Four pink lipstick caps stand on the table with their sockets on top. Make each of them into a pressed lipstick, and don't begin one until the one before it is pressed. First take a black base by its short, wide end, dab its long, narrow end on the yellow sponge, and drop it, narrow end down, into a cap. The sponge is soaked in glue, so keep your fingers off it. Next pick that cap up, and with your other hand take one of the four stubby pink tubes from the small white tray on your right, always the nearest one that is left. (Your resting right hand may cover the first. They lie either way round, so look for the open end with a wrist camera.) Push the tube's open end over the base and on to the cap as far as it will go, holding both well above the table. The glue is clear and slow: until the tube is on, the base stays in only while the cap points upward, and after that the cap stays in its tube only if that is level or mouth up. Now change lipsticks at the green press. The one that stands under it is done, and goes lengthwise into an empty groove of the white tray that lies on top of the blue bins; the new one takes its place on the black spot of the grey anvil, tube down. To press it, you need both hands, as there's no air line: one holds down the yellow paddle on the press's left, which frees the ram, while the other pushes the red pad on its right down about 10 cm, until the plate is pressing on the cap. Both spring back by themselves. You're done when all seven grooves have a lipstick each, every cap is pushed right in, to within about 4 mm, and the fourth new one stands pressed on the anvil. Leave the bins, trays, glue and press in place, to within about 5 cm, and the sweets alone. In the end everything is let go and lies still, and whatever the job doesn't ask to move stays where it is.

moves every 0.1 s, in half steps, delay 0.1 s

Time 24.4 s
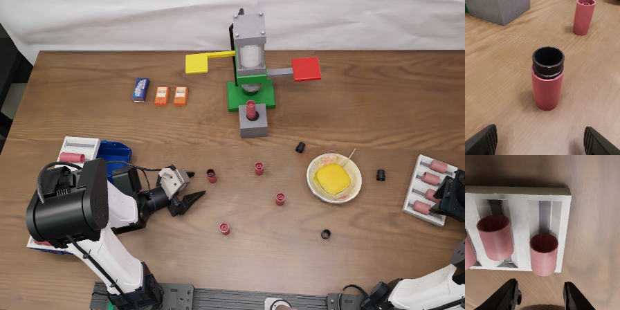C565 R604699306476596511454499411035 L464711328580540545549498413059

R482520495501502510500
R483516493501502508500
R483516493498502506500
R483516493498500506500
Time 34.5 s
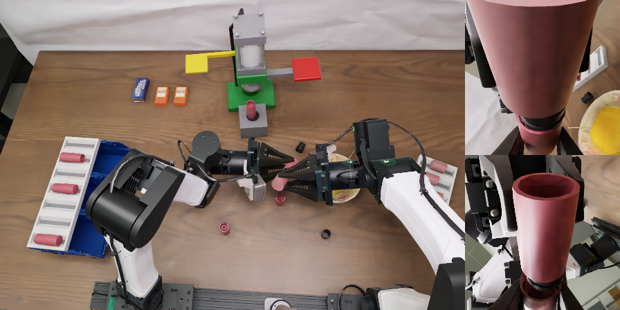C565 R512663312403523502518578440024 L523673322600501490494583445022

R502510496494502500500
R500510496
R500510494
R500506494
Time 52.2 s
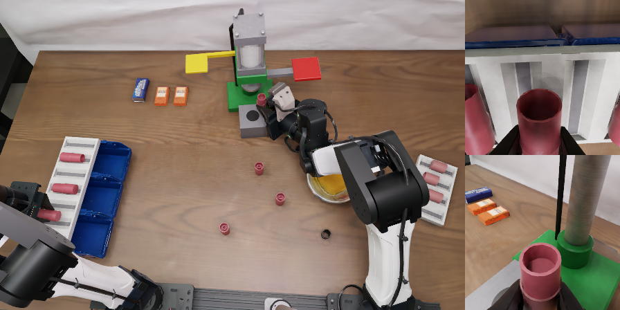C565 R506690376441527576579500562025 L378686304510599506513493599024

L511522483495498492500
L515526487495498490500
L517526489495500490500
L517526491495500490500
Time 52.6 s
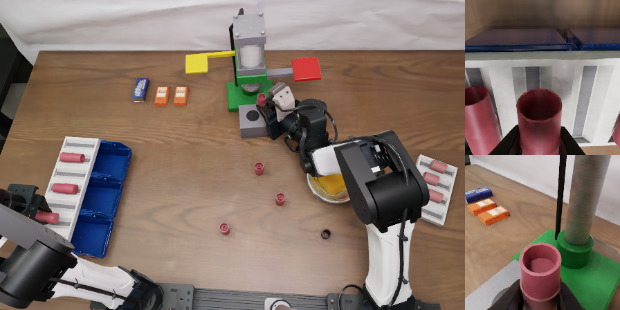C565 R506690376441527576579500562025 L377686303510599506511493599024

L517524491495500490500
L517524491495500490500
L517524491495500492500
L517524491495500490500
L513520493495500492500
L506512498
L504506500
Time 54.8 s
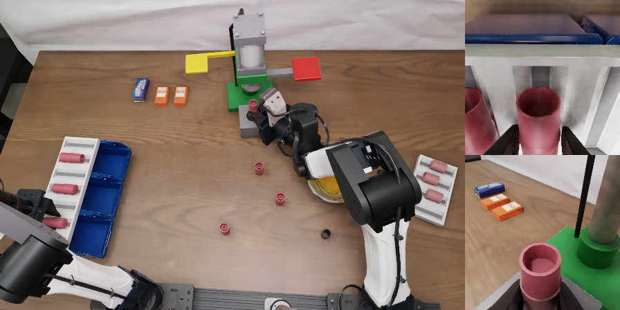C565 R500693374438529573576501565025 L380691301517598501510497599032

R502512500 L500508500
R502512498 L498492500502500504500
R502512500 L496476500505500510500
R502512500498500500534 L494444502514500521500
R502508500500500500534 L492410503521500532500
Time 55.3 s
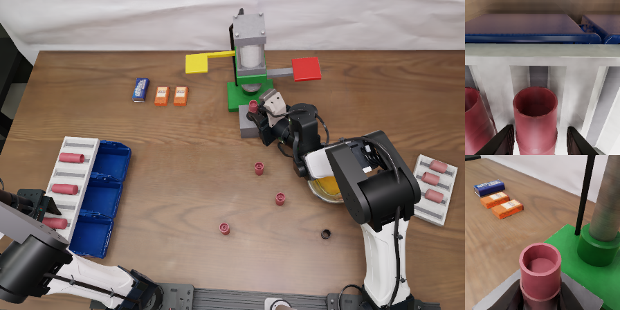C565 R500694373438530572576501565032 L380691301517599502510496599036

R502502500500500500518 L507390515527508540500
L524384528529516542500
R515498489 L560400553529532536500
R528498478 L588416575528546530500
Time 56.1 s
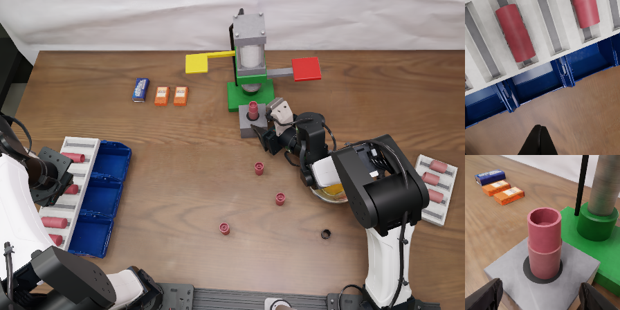C565 R505696366440535572577503564057 L400668320495596526549480584000

R547352460487524487500 L614422597530556524500
R552336470489530485500 L611410603534556525500
R557332485489534485460 L609404606536556525500
R558324501491536487460 L609410606532558525500
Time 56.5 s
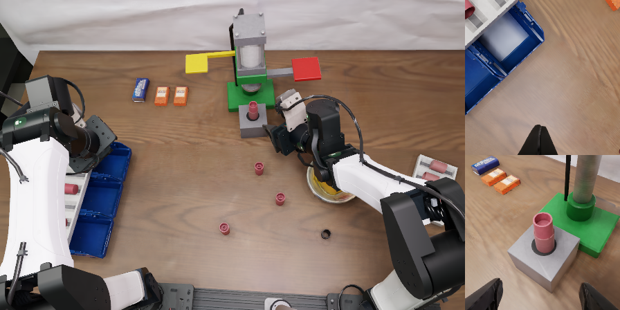C565 R513679358451553569583506555047 L422661336498592538577477559000

R559332513491536487463 L609418604530560526500
R562344521489536487481 L611418605532562525500
R561372537489534487500 L613420605532564525500
R560396551489534489500 L617422605534566525500
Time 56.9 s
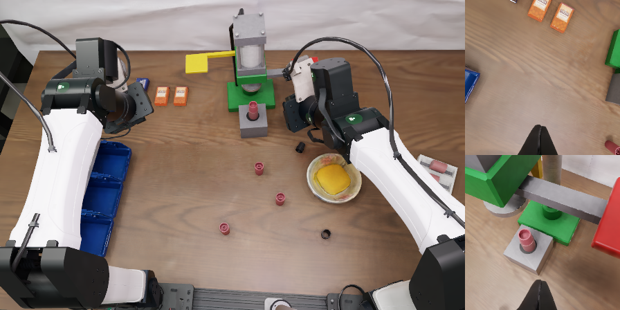C565 R520655358467567567591504541000 L442653354504587549594480528000

R559444565483532489500 L619430605534566525500
R558478568479528488500 L619436603534568525500
R547490556485522491500 L601442586530560524500
R538488543493518493500 L586448569528552520500
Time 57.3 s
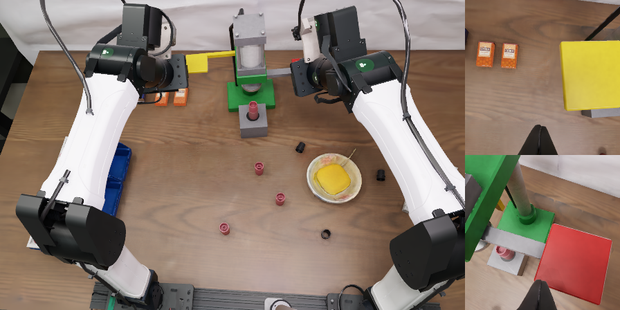C565 R527646368480576562596502528000 L462649371513582556599489492000

R528488522498512496500 L556448542523536512500
R521488510500508498500 L534450523519524507500
R518494503500506498500 L519452509514514503500
R516496501500506498500 L514454505514510501500
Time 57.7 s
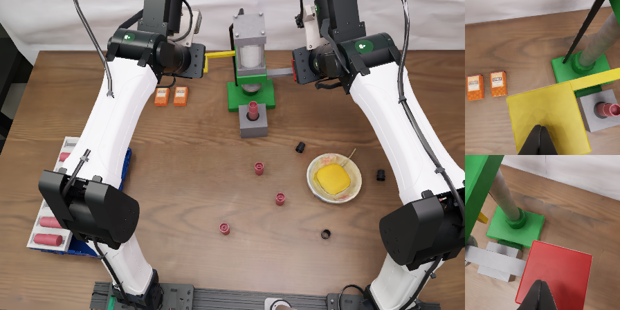C565 R528645372484577562597501525000 L469648379517579558597497476000

R516498501498506498500 L514458501512508499500
R516498499 L514458499512506499500
R514498501 L514458499512506497500
R508500501 L514458499512506497500
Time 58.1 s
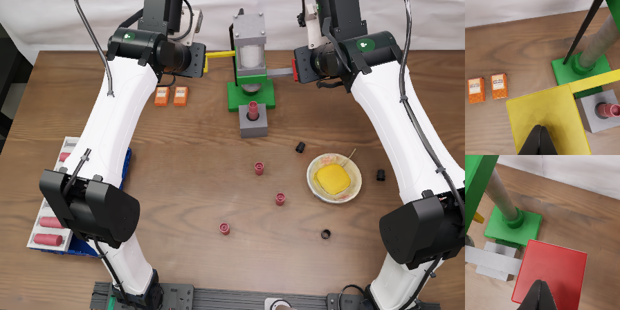C565 R530645372485577561597501523000 L470648379517579558597498474000

R504500500 L510458501510504497500
L506464500510504497500
L504476498506502498500
L502490494
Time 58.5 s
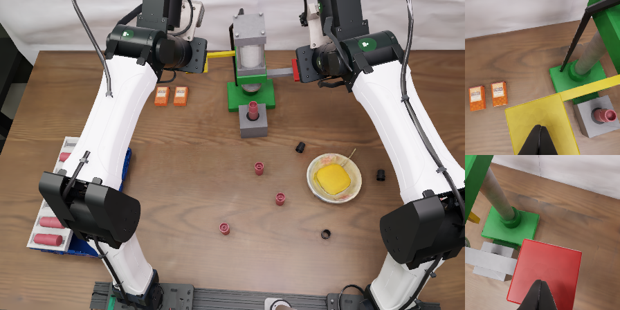C565 R531644372486578561598500522000 L471644380519577561596499473000

L502490494
L502490494
L500490494
L498492496
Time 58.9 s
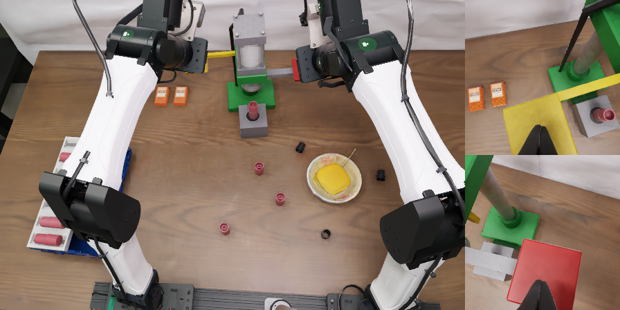C565 R531644372486578561598500522000 L471644379519577561596498472000

L498494496
hold
hold
L498506500
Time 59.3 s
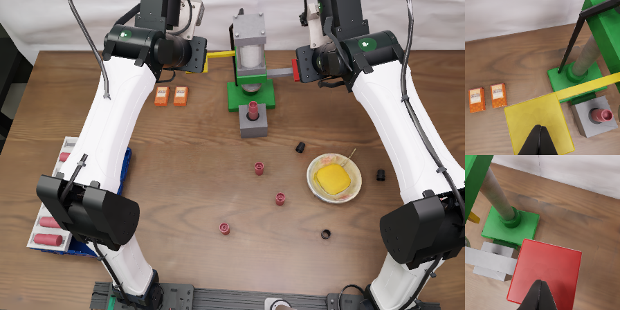C565 R531644372486578561598500522000 L471642379520576562596498472000

L498506500
L498504500
L500506500
L498504500
L498506500
L500504500
L500504500
L502520500
L504536502
L506562500
L510576497
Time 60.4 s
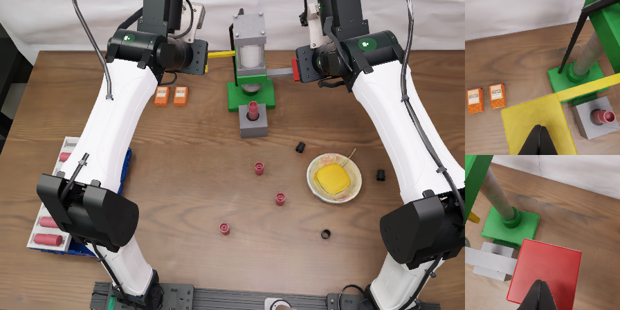C565 R531644372486578561598500522000 L472646380520576562596498472000

L509572493
L509562493
R500514500498500498500 L507546493
R500528500494500498500 L505536494
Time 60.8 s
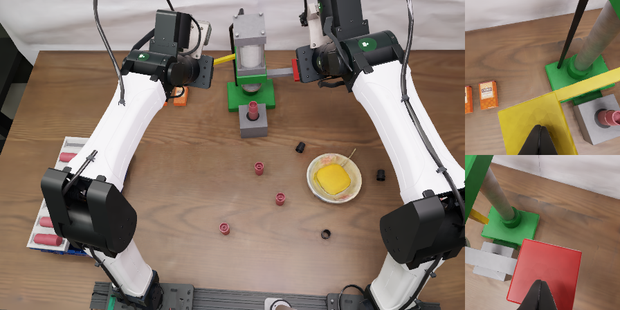C565 R531644372486578561598500522000 L473657380520576562596498471000

R500562500486500497500 L504524496
R498594500479500494500 L504518496
R500618498473498492500 L504512496
R500626498471498492500 L502512496
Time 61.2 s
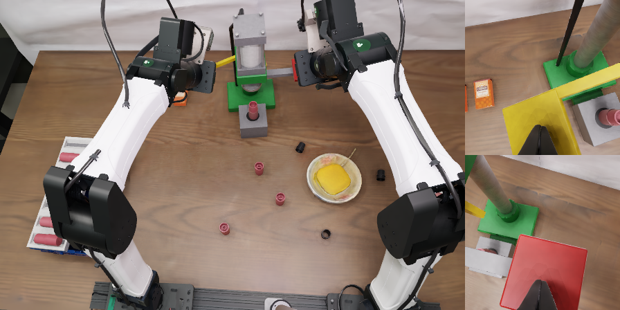C565 R530651373487581557598500522000 L474660379521576562596498471000

R500624496471500492500 L502512496
R499636492467500493500 L504512496
R501628490465500493500 L504512496
R501612488467498493500 L504512496
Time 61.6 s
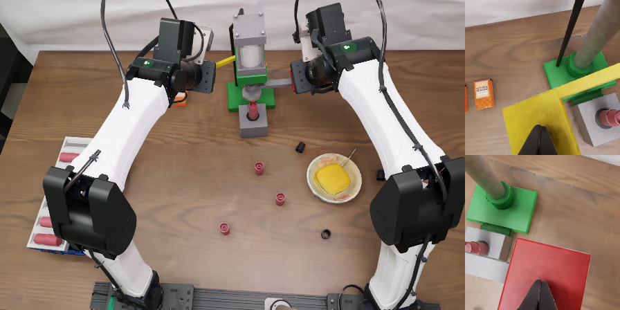C565 R530662374489586550598500522000 L474660379521575562596498471000

R501590486473498494500 L502512498
R501572488479498494500 L502512498
R501560488484500495500 L502512498
R501558488486500497500 L502510498
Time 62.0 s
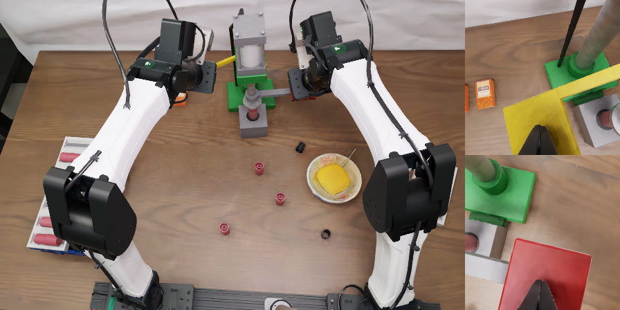C565 R530671374490590543598500522000 L474660379519575563596498472000

R501556488488498497500 L502510498
R501558484486498495500 L502510498
R501558484486500495500 L502510498
R501556484486500497500 L502510498
R501558484486500497500 L500510498
R501556484486498495500 L502508498
R501558484486498495500 L502510498
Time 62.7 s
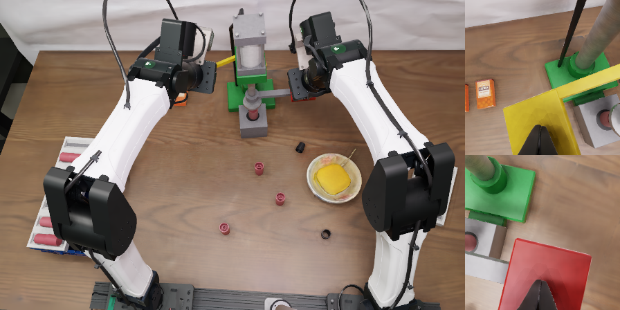C565 R530671374490590542598500522000 L474660379519575563596499473000

R501550484488498497500 L502508498
R501538486490500497500 L500508498
R501530486490500497500 L500508498
R501528486490500497500 L502508498
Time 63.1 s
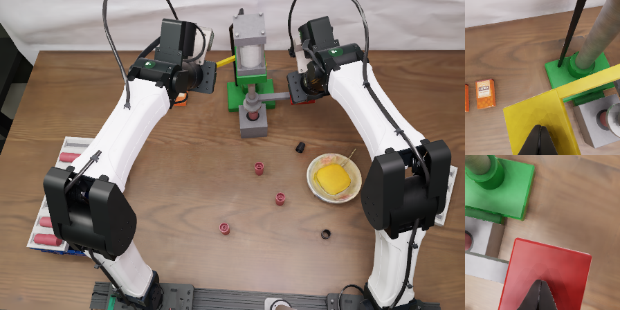C565 R530675374491591541598500522000 L474660379519575563596499473000

R501528488492498497500 L502508498
R501526488492498497500 L500508498
R501528488492500497500 L500508498
R501528488492500497500 L502508498
R501528486490500497500 L502506498
R501528486490500497500 L500508498
R501526488492498497500 L500506500
R501526488492498497500 L500506500
R501526488492500497500 L502506500
R501528488492500497500 L502506500
R501528488492500497500 L502506500
R501538488492498497500 L500506500
R501548486490498497500 L500506500
R501558486490500497500 L500506500
R501564486490500497500 L500506500
R501566486490500497500 L500504500
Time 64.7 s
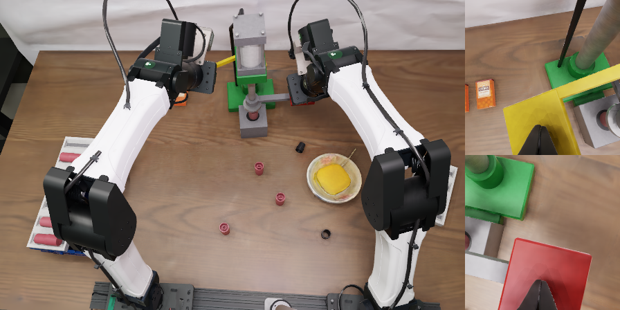C565 R530676374491590542598500522000 L474660379519575563596499473000

R501568484488498497500 L502504500
R503566484486498495500 L502504500
R503564482484500495500 L500504502
R503552482486500497500 L500504502
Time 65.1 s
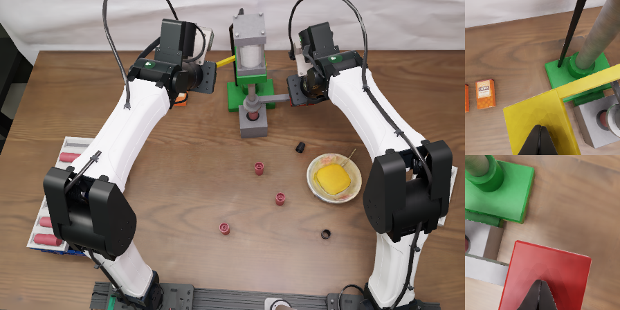C565 R530677375490589544598500522000 L474660379519575563596499473000

R503540482488500497500 L502504500
R503498482496498498500 L502504500
R503458482504500500500 L502504500
R503412484514500503500 L500504500
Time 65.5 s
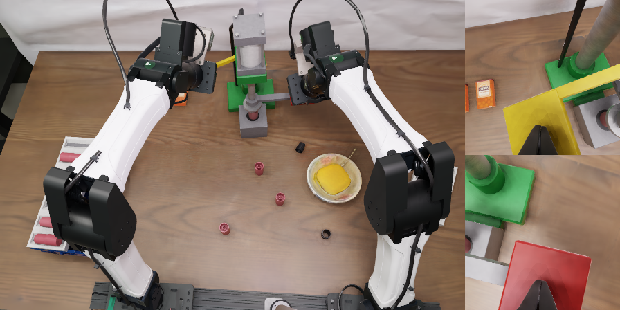C565 R530674375490589545598500522000 L474660379519575563596499473000

R503372484522500504500 L500504500
R509336481531502508500 L500502500
R513308483539502509500 L500500500
R539340461535510507540 L494472500
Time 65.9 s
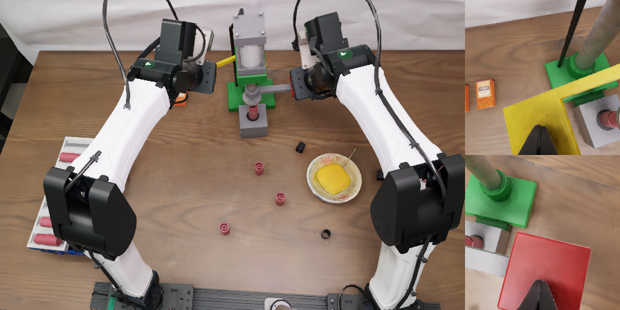C565 R531663373488585551598500522000 L474660379519575563596499473000

R563388439527516506540 L488444501
R590464419514524503525 L484408499502502500500
R600510418510528501500 L481374508512504497500
R592526420514528501500 L473368494523512492540
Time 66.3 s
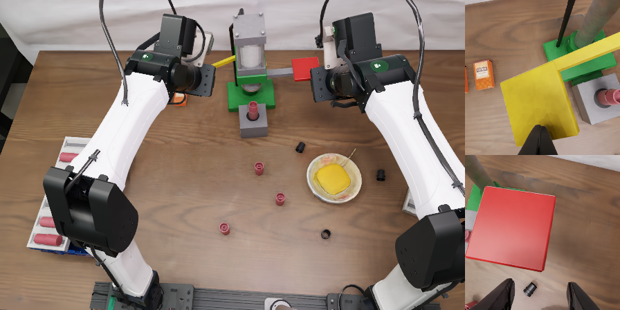C565 R541655363492582557599501514041 L473660374518583553596498471000

R586526425518526503500 L468378477531522491540
R585536429520526500500 L459416441531532489540
R587550433518526501500 L461436417535540489519
R587560433516526499500 L474468406535546487510
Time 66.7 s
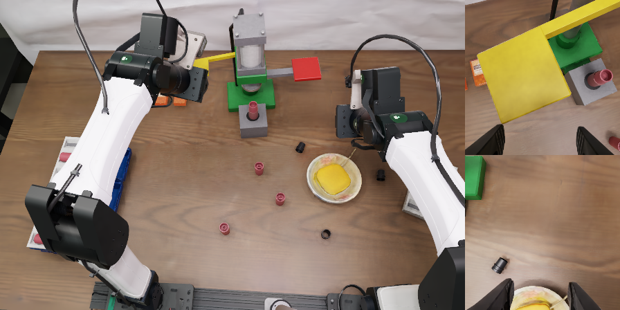C565 R555671349500581558600500499041 L470656366528581552592494461053

R587562435516526499500 L486492407533550487500
R585560437516526497500 L499518408531554487500
R587560439516526497500 L505534413533556485500
R580560447516522497500 L509546415533558483500
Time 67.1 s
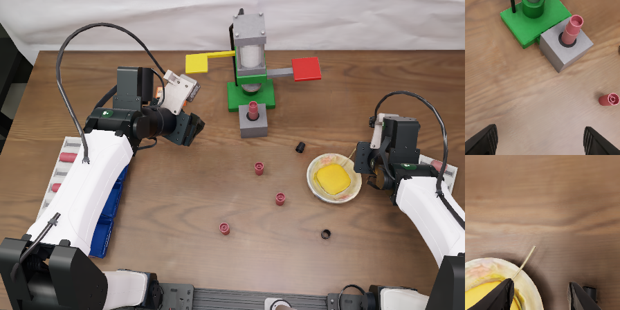C565 R570691336510581558599500483041 L468667348546576546579489440058

R571560454516518497500 L509550415535558483500
R542540479514508495500 L507550415537560483500
R518532495508500497500 L505550413539562481500
R503502514510496497500 L503546413543564481500
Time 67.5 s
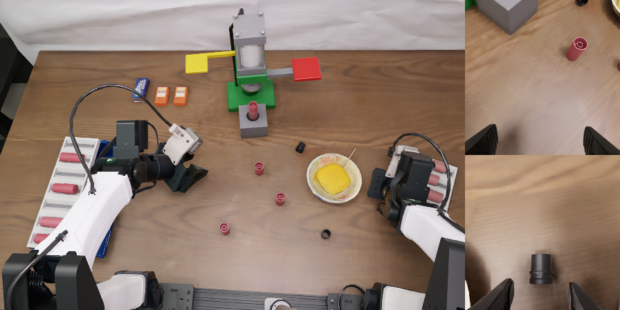C565 R581706326518579558596499471041 L468687328564570531558481421058

R502482520510496497500 L501544416545566480500
R502468522512496497500 L504550419547568480500
R502466524514496497500 L504558419549568480500
R502466524514496497500 L507552437551560482500
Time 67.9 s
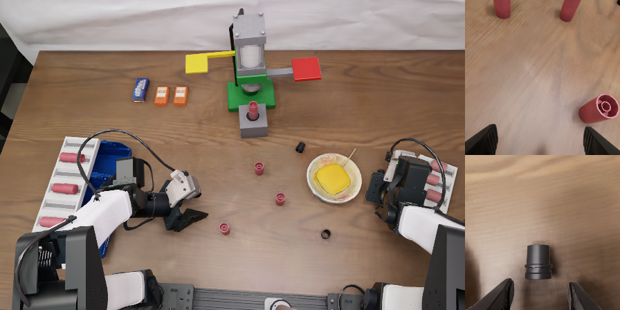C565 R581709325518580557596499471041 L469702306580560510529477407058

R502466524514496497500 L507544457553552484500
R502468522512496497500 L501522492549536490500
R502468520512496499500 L495508516546522494500
R501472518510498499500 L491496539540510497500
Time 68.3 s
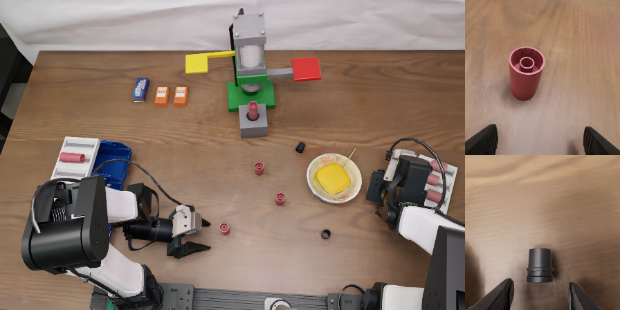C565 R581708326518579559596499472041 L471711291586551493503482402058

R503480516508500499500 L489492543532504499500
R503486512 L490490545526500500500
R503490508 L490490547524498502500
R502494506 L490490547524496502500
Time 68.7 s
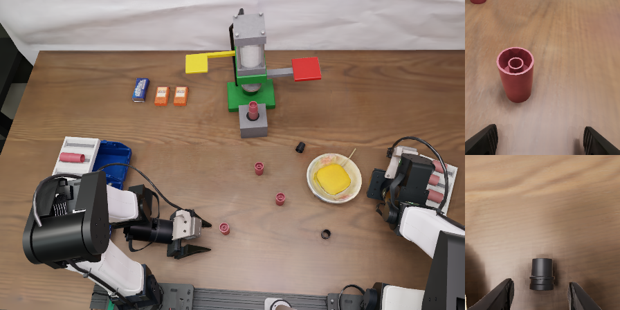C565 R581705328518577561596500473041 L471712290586550493498488401058

R500496504 L488490545522496502500
L489490539518498501500
L493490535516498501500
L496492526512500501500
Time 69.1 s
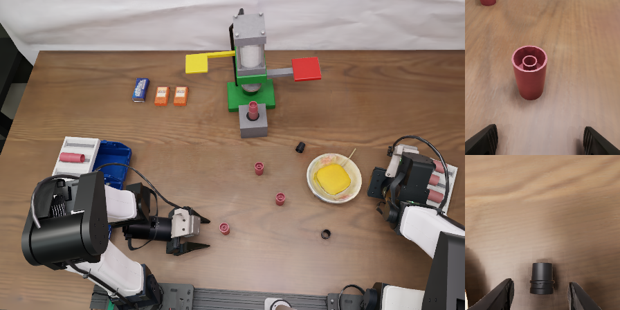C565 R582705328518576562596500473041 L470712293586550497500494400058

L497494514506500502500
L499498508
L498500504
hold
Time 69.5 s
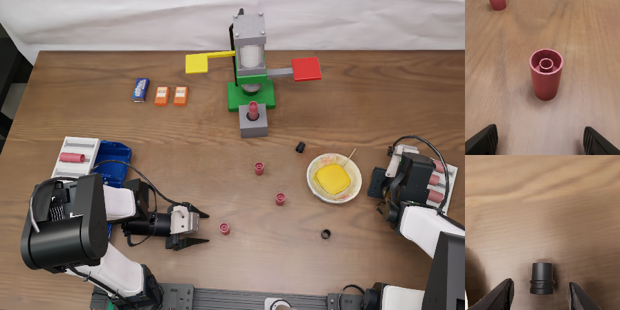C565 R582705328518576562596500473041 L470711296586550499500498400058

hold
R502512504504498498500
R505522510508496495500
R500544496
R492572473484496503500
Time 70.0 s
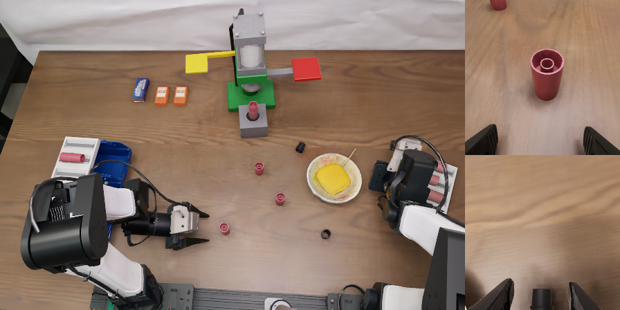C565 R583702333520569569596500473041 L470711296586551499500498400058

R489576461478496506500
R489568461478496506500
R491554465482496503500
R491544467486496503500
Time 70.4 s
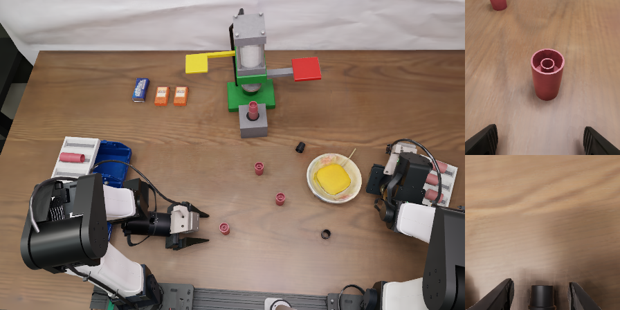C565 R582708332518573566596500473041 L470711296586551499500498400058

R494538470488496501500
R493538468486496503500
R493538468486498503500
R494536470486498503500
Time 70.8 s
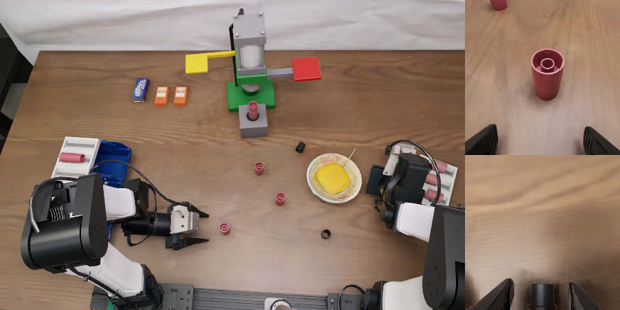C565 R582709332518573566596500474041 L470711296586551499500498400058

R494530474488498501500
R497518484494498500500
R497510490
R500506494
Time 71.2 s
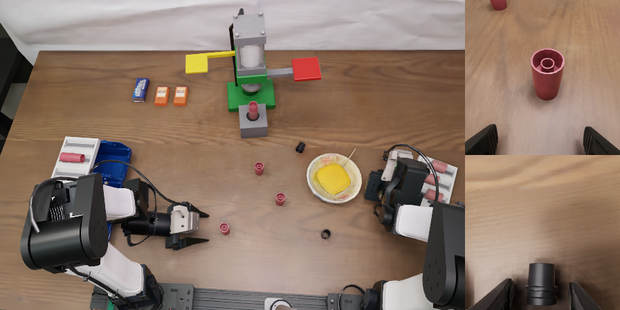C565 R582712329517576563597499475041 L470711296586551499500498400058

R500504496
R500504496
R500504498
R500504498
